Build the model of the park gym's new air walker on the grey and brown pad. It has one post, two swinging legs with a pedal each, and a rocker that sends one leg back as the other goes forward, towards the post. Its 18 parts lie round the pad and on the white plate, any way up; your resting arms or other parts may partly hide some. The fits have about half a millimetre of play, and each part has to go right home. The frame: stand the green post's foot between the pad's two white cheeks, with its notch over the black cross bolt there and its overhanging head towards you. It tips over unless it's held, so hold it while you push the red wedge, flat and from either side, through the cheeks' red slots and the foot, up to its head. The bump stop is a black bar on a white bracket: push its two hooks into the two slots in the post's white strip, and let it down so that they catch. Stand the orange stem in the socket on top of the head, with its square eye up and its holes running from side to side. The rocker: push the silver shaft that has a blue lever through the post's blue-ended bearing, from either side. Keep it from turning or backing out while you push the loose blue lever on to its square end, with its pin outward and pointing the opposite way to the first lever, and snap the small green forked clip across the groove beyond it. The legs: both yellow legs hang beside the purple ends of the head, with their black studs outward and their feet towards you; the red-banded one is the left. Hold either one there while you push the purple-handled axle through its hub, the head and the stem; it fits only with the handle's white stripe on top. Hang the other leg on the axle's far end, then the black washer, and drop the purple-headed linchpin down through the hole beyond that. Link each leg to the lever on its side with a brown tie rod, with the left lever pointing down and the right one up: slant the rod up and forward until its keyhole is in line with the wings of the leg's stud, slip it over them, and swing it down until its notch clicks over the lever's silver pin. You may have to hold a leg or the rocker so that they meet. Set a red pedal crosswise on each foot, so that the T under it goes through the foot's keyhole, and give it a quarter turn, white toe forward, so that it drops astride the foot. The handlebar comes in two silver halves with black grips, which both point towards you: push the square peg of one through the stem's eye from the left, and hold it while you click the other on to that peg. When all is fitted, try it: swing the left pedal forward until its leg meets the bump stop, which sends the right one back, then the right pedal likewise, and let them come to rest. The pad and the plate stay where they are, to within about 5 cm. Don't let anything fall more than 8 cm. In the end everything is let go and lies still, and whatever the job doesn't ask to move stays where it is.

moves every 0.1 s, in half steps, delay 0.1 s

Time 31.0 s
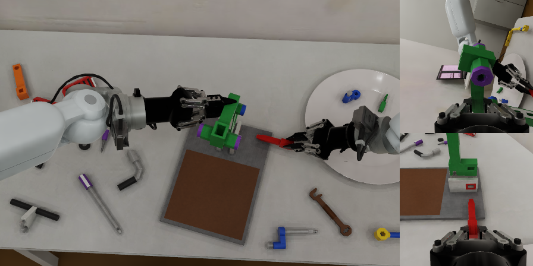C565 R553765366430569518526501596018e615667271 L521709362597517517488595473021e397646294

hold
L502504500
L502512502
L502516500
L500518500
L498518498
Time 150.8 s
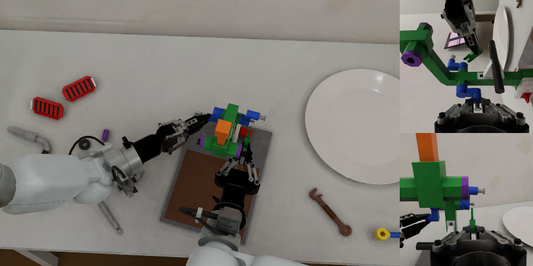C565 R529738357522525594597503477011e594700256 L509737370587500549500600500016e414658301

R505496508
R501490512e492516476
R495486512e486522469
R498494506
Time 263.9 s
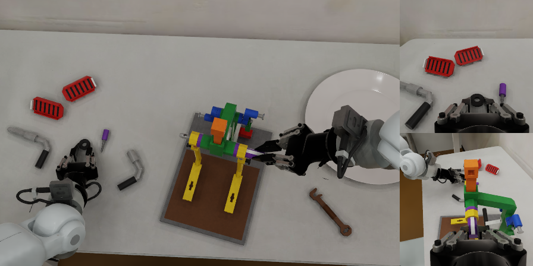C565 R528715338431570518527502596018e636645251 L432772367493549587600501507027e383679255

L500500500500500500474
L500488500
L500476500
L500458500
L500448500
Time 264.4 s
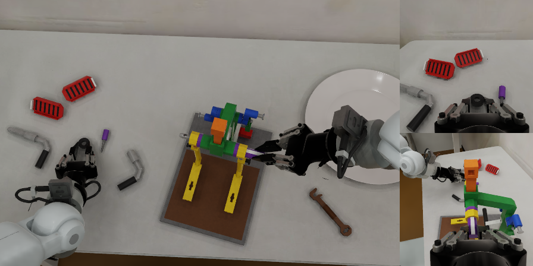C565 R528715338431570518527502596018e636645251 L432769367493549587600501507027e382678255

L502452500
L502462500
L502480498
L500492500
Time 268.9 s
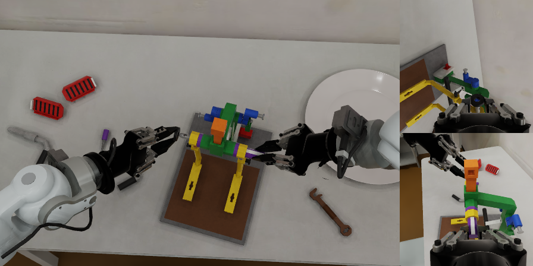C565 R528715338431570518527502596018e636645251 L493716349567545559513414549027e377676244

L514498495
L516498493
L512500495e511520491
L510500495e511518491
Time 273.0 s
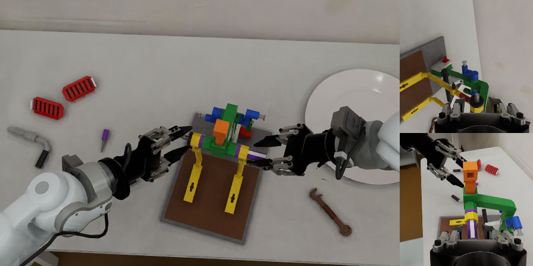C565 R528715338431570519528502596039e636645250 L499715347567544560513414549049e382684241

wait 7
R512488497 L487492489
R524476492 L472482478
R538462494 L468478470504504504500
R544458493500502502500 L468478466508508505500e472468464
R548480491503514512500 L479494479515514513500e484480477
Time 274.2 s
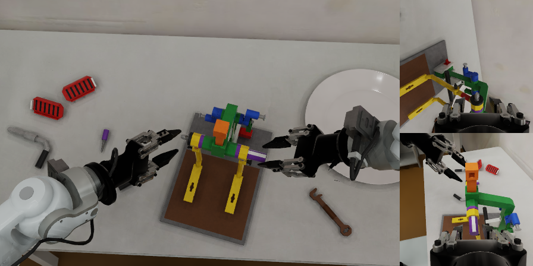C565 R533711335431570518527503596039e638643246 L493712343567544560515413547049e378679238

R547504489505524520500 L487508493521520519500
R555528476501528520500 L490514501525522520500
R556532472501530520500 L488518505525520520500
R554532470501530522500 L490518503523522521500
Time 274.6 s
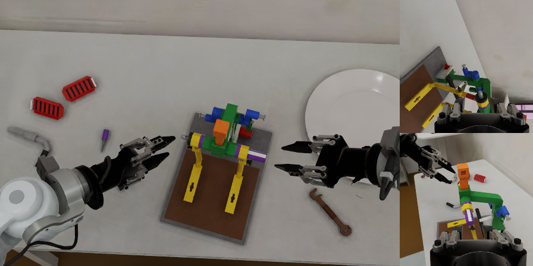C565 R541709334426559531541504591039e641640232 L490714341570543557532410530049e375675236

R554534468499530522500 L488518503523522521500
R554534468499530520500 L484516505525522520500
R552532467501532520500 L486518503523522521500
R548530469499530518500 L486518507523522521500
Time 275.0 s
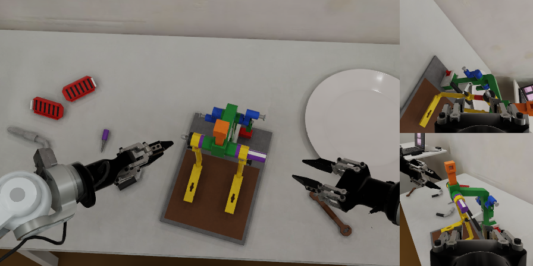C565 R550713330425545549559510581039e643635219 L488717341572544553548413507049e374673238

R544530467497526518500 L488518507523524521500
R532522476499520514500 L489520509523524521500
R525520480499516508500 L487518509523524521500
R511510489500508504500 L489518509523524521500e494478526
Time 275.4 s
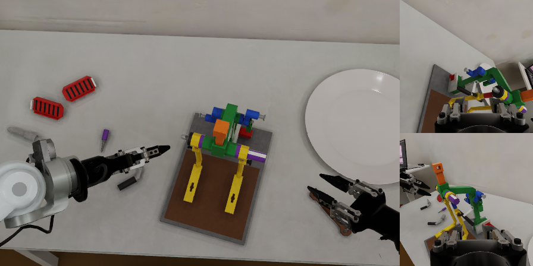C565 R558717326430536561570517570039e643631213 L485721342575546548560422482049e374672241

R504506494 L489516509523524521500e492474531
L485518509521524521500
L487518509521524521500
L487518509523524521500
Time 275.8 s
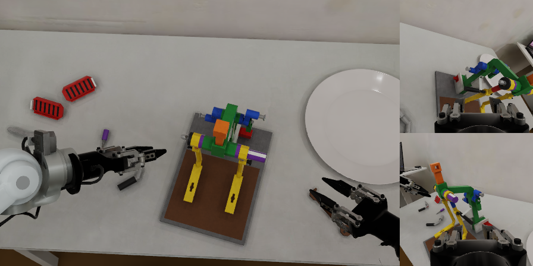C565 R558718325431535563571518568039e643631213 L482725344576550543565437458049e373668245

L491516509521524519500e498480528
L489516509521526519500e498476532
L483516511521526521500
L483518511521526521500
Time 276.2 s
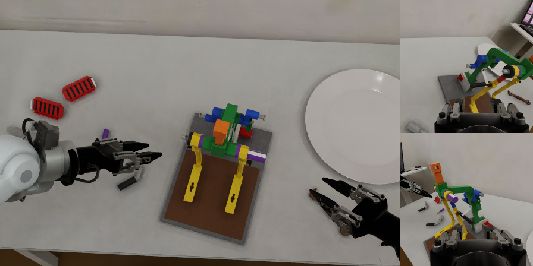C565 R559718325431535563571518568039e643631213 L480728345576554537563454437049e373665250

L487516511521526521500
L489514511521526519500
L489512511521528519500e504482530
L487514511519528519490e504480532
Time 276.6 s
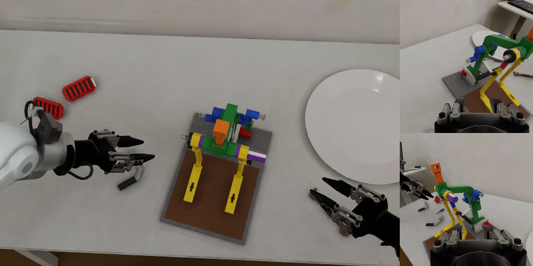C565 R559718325431535563571517568039e643631213 L476731347574560531554474420049e374664255

L487514513519528519490
L487516513519528519487
L487514513519528519492
L487512513519528519495
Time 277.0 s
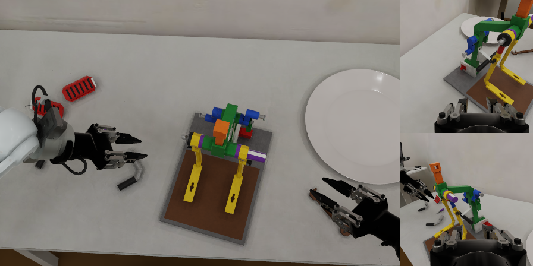C565 R559718325431535563571517568039e643631213 L473735349571566525538493408036e375661260

L487512513519528519500
L489514513519528519500
L487514513519530519500
L487512513517530519500
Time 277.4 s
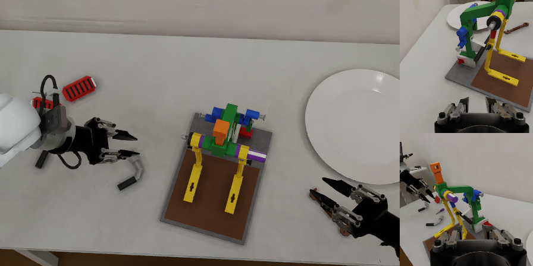C565 R559718325431535563571517568039e643631213 L470738351566573520518511402033e377660264

L487512515517530519500
L487512515517530519500
L487512513517530519500
L487510513515528517500
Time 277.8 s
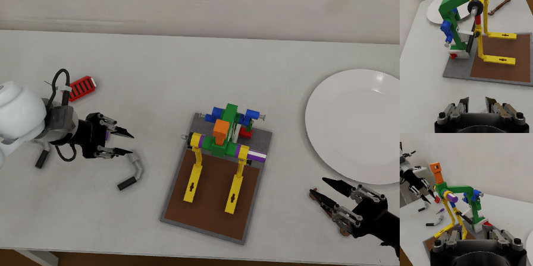C565 R559718325431535563571517568039e643631213 L466741354559579516494524403033e379659269

L491508511513524513500
L493508511511518511500
L493508509509518511500
L495506508509518511500
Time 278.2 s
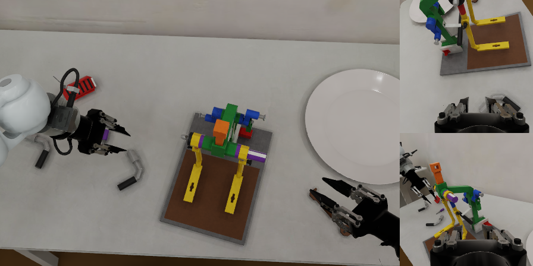C565 R559718325431535563571517568039e643631213 L463743356553584514476531408033e380658272

L495504510509518511500
L496504506507514508500
L502500504504506504500
hold
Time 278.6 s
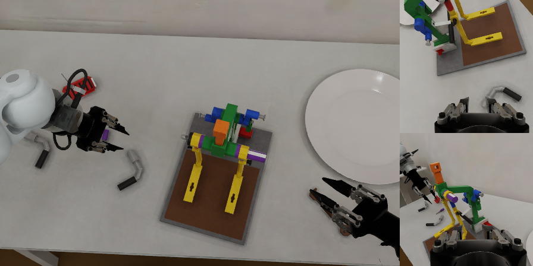C565 R559718325431535563571517568039e643631213 L462744357549586513464533413033e382657274

L504498500
hold
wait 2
L494504506507514508500
L487510513513528515500
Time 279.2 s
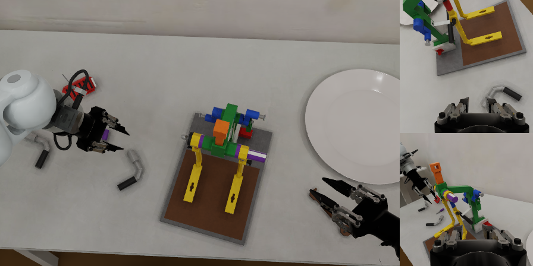C565 R559718325431535563571517568039e643631213 L462744357548587513462534414033e382657274

L485512515513532519500
L483514513513530519500
L483512515513530519500
L483512515513530519500
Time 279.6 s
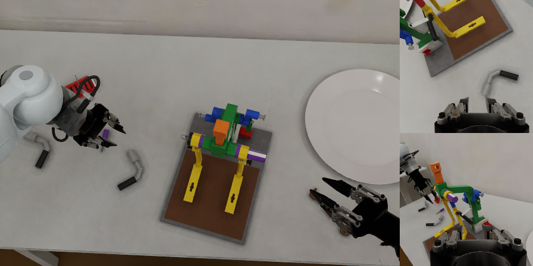C565 R559718325431535563571517568039e643631213 L459746360538591513439536429033e384656277

L483512515513532519500
L483512515513532519500
L483512515513532519500
L485512515511532519500
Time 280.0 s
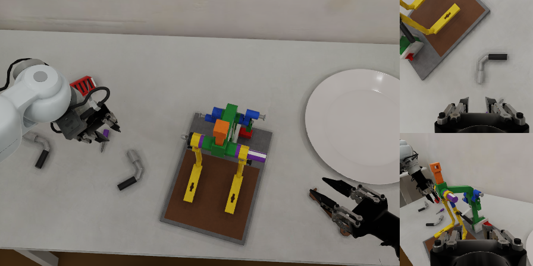C565 R559718325431535563571517568039e643631213 L455749363528595515420532449033e385655280

L485512515511532519500
L485510517511532519500
L483510517511532519500
L483510517511532519500
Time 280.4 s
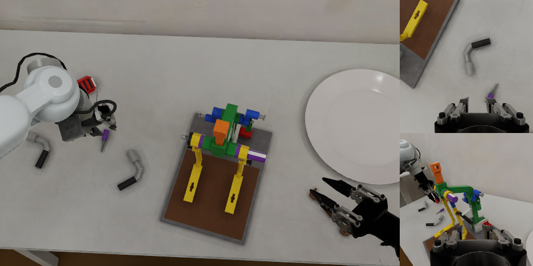C565 R559718325431535563571517568039e643631213 L451751367518597518407522472033e387654283

L483510515509530519500e507478516
L487508513507526516500e509474517
L489504511505520512500
L489506509505516512500
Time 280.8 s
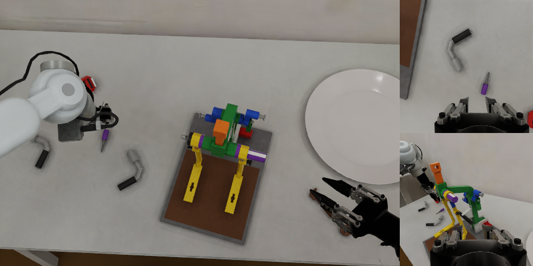C565 R559718325431535563571517568039e643631213 L448752370510597521401512493033e389651285

L491506509505518512500
L493506509505518512500
L494502506503510508500e507472516
L496502504500510506500e509466517
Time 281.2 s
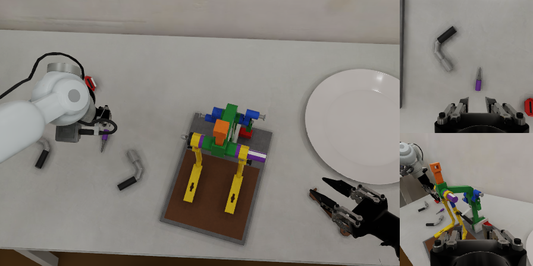C565 R559718325431535563571517568039e643631213 L446753371505597524400504505033e389649286

L491500509503514508500
L490502505502508506500
hold
hold
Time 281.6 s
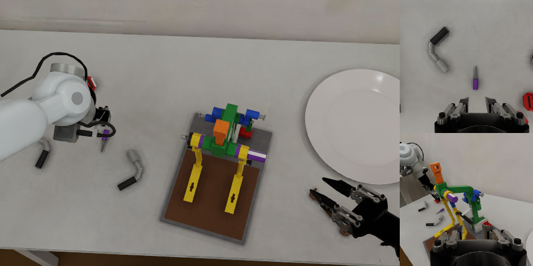C565 R559718325431535563571517568039e643631213 L445754372503597525401500511033e390646288

hold
L502516498500502500500
L502532498502504498500
L500552494502504498495
L495554492502504500495e513500511
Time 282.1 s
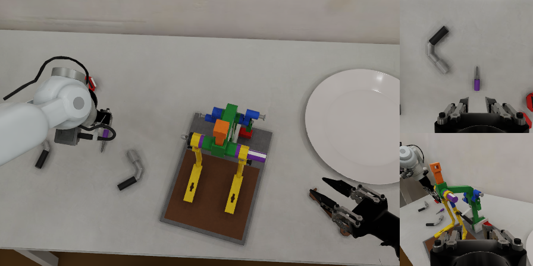C565 R559718325431535563571517568039e643631213 L446757372505596526401501513033e391647289

L497546492e513494515
L496534500500504500500
L498526506
L496524504
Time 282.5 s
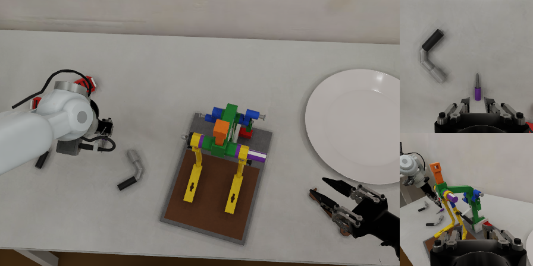C565 R559718325431535563571517568039e643631213 L446765372506596527401502516029e393647290

L500520502
L498512500e511490511
L500512500e511488513
L498512506
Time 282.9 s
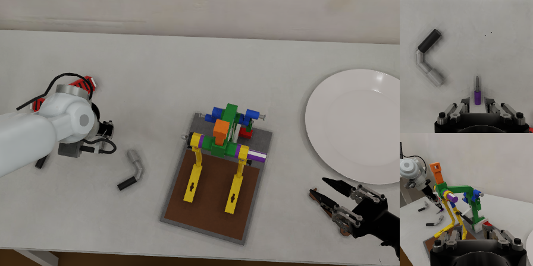C565 R559718325431535563571517568039e643631213 L446769372506596527401502516029e395648292

L500516506
L498516504
L498510500
L498504500
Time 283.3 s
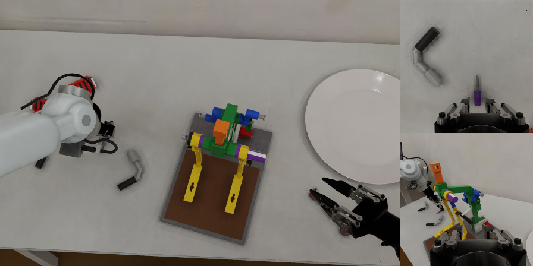C565 R559718325431535563571517568039e643631213 L446771373506596527401502516029e397648293

hold
hold
L500502500500500500471
L500502500500500500471
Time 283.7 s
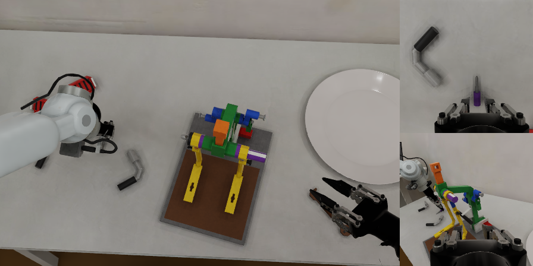C565 R559718325431535563571517568039e643631213 L445771373506596527401502516024e397648293

L502502500500500500482
L500502500500500500489
L500502500500500500489
L500502500500500500489
L500490498
L500478498
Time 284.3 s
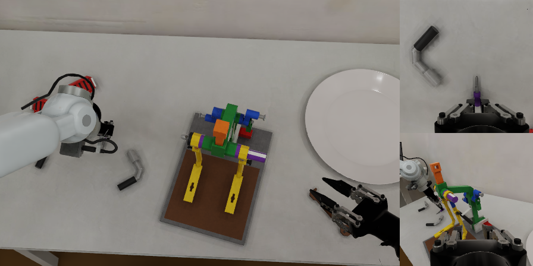C565 R559718325431535563571517568039e643631213 L446771373506596527401502516012e396648293

L500458500
L502444504
L502450504e490460501
L504460502e496462502
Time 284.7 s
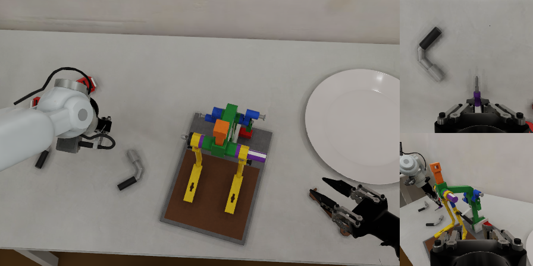C565 R559718325431535563571517568039e643631213 L445764373506596527401501516012e394644292

L500478500
L502490500
hold
hold
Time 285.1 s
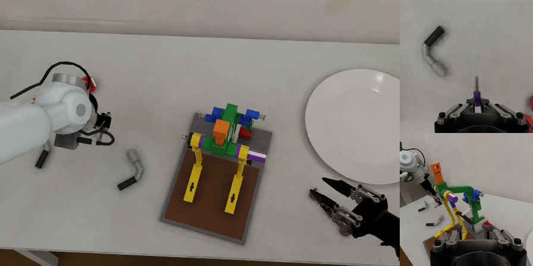C565 R559718325431535563571517568039e643631213 L446760373506596527401502516012e394640292

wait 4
R480500501504498500500 L508492499506504496490
R460500501508498501500 L516486501511506489490
R434500496510496503500 L526478496515510485490
R421502493510494503500 L532472494517512483490
R431500494508494503500 L530476494515510485490
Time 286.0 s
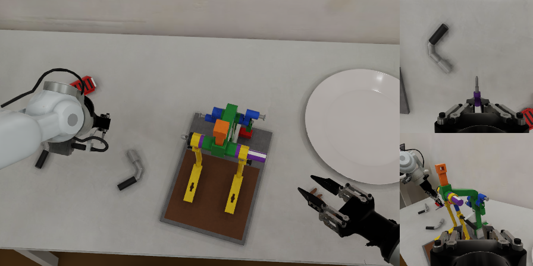C565 R551718326430531565570513570039e643634216 L449757373515593534403508521012e389640288

R431500494510496503500 L528476494515510485490
R427498495514496503500 L532472494517512483490
R419500489512494503500 L527474490517510483490
R421500491510494503500 L533472488519512483490
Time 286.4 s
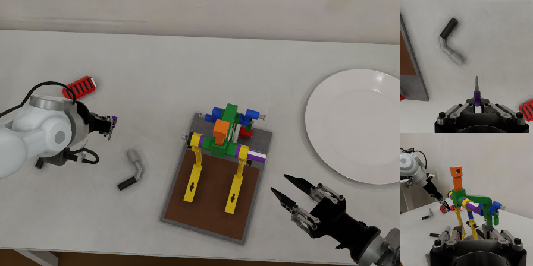C565 R538717325429525566569507572039e642640223 L454751373528585544406515530012e384639283

R417498493512494505500 L537466486521514481490
R437498494508496505500 L527476488515510485490
R451500493506496504500 L529472486517512485490
R460500495506498502500 L541458485525516480490
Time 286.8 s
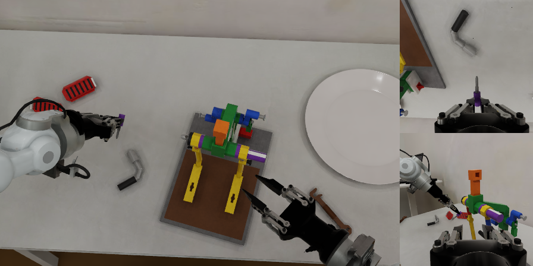C565 R525717325426518565567503575039e641647230 L460744371541575552411522540012e379639277

R472502496 L541454477527516478490
R486502495 L542454475527516480490
L542452475527518480490
L542450475527518480490
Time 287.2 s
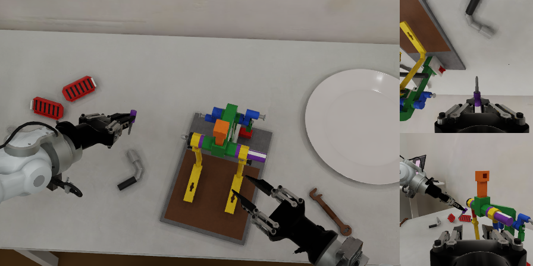C565 R521717324426516565566501575039e640650233 L469733368558556560420524555012e376641271

L538450475527516480490
L542448473529516480490
L542446473529516480490
L542446473529516482490
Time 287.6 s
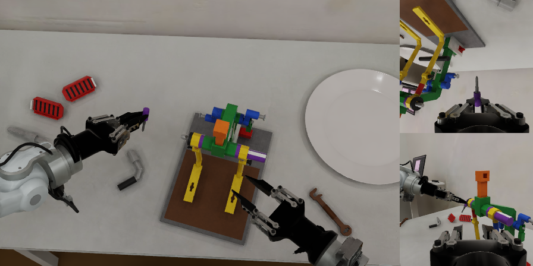C565 R521717324426516565566501575039e640650233 L477722363571534561431522569012e374643269

L525468484517510491490
L525470482517510489490
L535452478527514484490
L527472482517510491490
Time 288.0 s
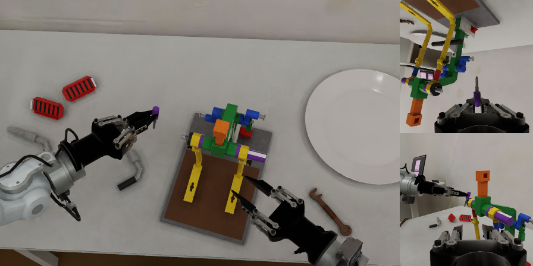C565 R521717324426516565566502575039e640650233 L483712359579516559439517577012e375645269

L525470482517508491490e501532488
L531456478523510486490e501542486
L523466480517508489490
L521476485515506491490
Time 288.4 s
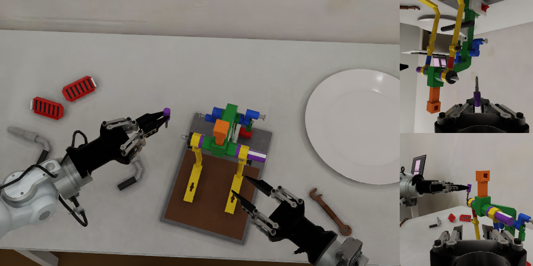C565 R521717324426516565566502575039e640650232 L489705355584501555446510583012e375651268

L525478480515506491490
Re499506492 L523484480511506491490
Re499506490 L517484487509504491490
L512486493510502493490e505542478
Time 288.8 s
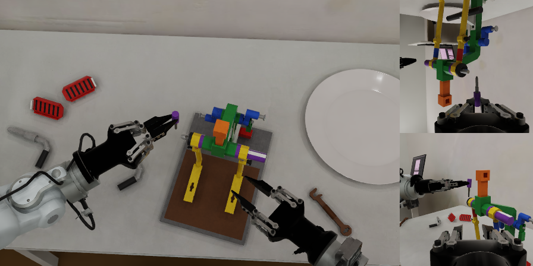C565 R521717324426516565566502575039e640651232 L493701351586491551450505586012e376659264

L511494491508502495490
L509498491506502498490
L511498491504502498490
L511496491504502496490
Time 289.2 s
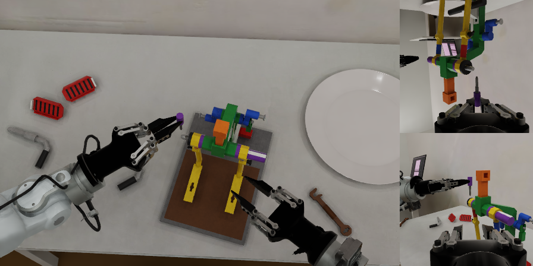C565 R521717324426516565566502575039e640651232 L495699349586487549451502587012e377665261

L513496489506502496490e509534481
L509500491
hold
hold
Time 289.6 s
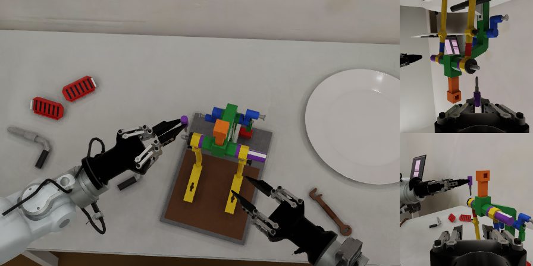C565 R521717324426516565566502575039e640651231 L497698347586483548452501588012e378669258

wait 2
L502506498
L504508496500500504490
L504508496
L504506494498502504490e501518478
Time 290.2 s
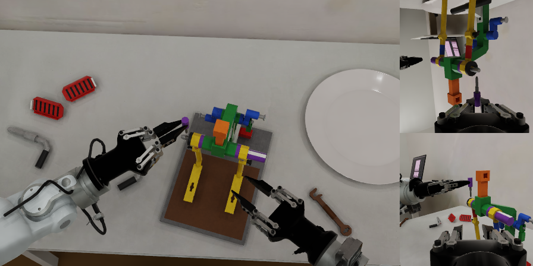C565 R521717324426516565566502575039e640651231 L498700347586485548452500588012e378670258

L502504496e501518478
hold
L502498498
L504500496
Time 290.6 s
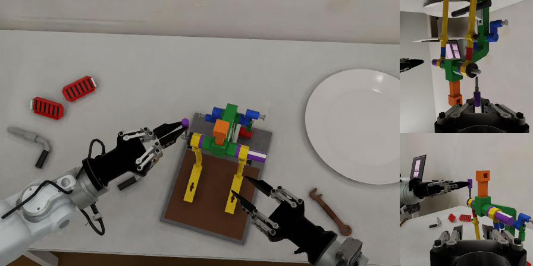C565 R521717324426516565566502575039e640651231 L498700347587487548452500588012e378672255

hold
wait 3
L500504500
L500510498502498500490
L500516500
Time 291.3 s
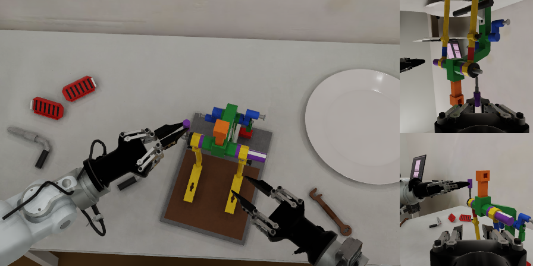C565 R521717324426516565566502575039e640651231 L498701346587486547452499588012e379672255

L498518502e509528481
L496516502e510532475
L496516502
L496512504
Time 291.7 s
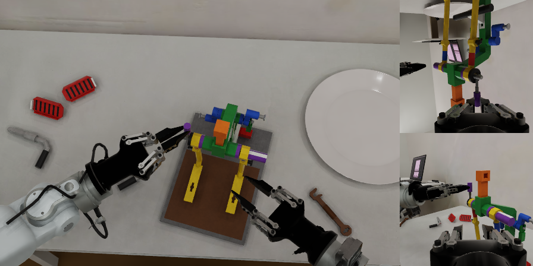C565 R521717324426516565566502575039e640651231 L498703346587486548452499588012e380676253

L498506502
hold
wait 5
L498500502500500498490
hold
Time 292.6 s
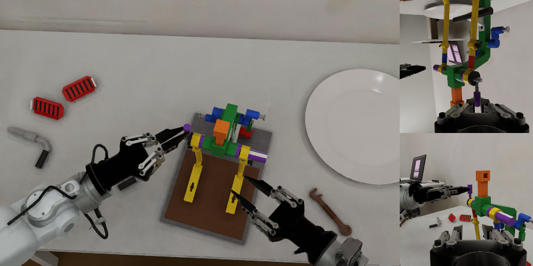C565 R521717324426516565566502575039e640651231 L498704346587486548452499588012e381677252

L498500502498500496490
Le511526477
L498500500498500494490e512532473
L496498502498500494490
